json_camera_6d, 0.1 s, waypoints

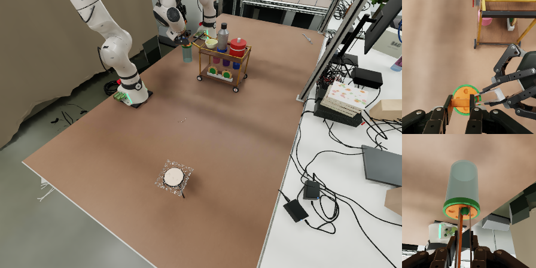R -131 -718 1241, 6 -23 97, -100 -2 5, 28. L -119 -810 1215, 39 69 61, -44 72 -53, 27. Camera 780, -1 -60 -80
{"right": {"position": [-0.131, -0.718, 1.241], "rotation": [-0.007, 0.974, 0.227, -0.998, -0.020, 0.053], "gripper": 0.028}, "left": {"position": [-0.119, -0.810, 1.215], "rotation": [0.806, 0.065, -0.588, -0.444, 0.723, -0.529], "gripper": 0.027}}

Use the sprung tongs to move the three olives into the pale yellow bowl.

{"right": {"position": [-0.130, -0.718, 1.242], "rotation": [-0.015, 0.973, 0.232, -0.999, -0.027, 0.047], "gripper": 0.026}, "left": {"position": [-0.119, -0.810, 1.215], "rotation": [0.800, 0.073, -0.595, -0.456, 0.718, -0.525], "gripper": 0.000}}
